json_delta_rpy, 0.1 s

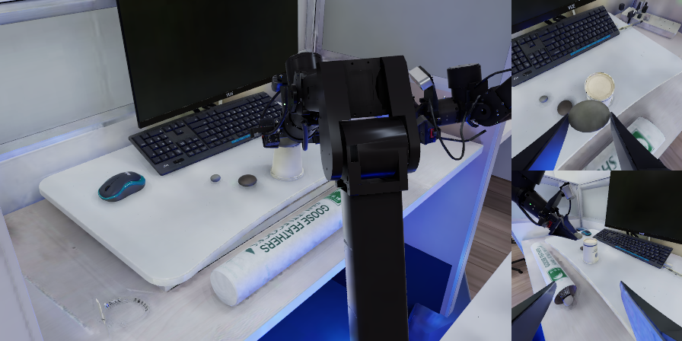R 342 -236 109, 66 73 -17, 75 -67 1, 87. L 436 -31 106, 61 -40 -68, -54 -84 1, 56. Camera -117 614 516, 62 -62 -49, -71 -70 0

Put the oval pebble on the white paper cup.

{"right": {"grip": 1.00}, "left": {"position": {"x": -2.2, "y": -2.7, "z": 0.3}, "rotation": {"roll": -0.1, "pitch": -0.1, "yaw": -0.5}, "grip": 0.60}}
